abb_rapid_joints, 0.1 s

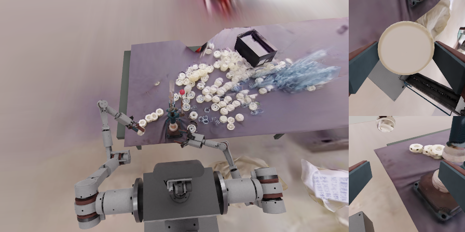R joints 100 -79 -104 -105 66 60 -48, 417 -20 133, 44 85 -30, 88 -47 -5, 77. L joints -123 -93 88 -91 -55 132 -11, 474 225 134, -30 -66 -69, -29 -62 72, 62. Camera -90 12 1296, 50 -2 -87, -8 -100 -2
T_ROB_R: MoveAbsJ [99.6,-79.2,-103.6,-104.9,65.8,59.6,-47.6], vmax, fine, tool0;
T_ROB_R: g_MoveTo 76.7;
T_ROB_L: MoveAbsJ [-123.2,-93.1,88.1,-91.5,-55.0,131.8,-11.2], vmax, fine, tool0;
T_ROB_L: g_MoveTo 62.3;

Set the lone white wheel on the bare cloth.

T_ROB_R: MoveAbsJ [110.4,-77.7,-101.9,-107.6,54.5,78.5,-32.6], vmax, fine, tool0;
T_ROB_R: g_MoveTo 78.1;
T_ROB_L: MoveAbsJ [-121.6,-90.8,97.8,-99.2,-45.0,131.3,-11.8], vmax, fine, tool0;
T_ROB_L: g_MoveTo 21.8;
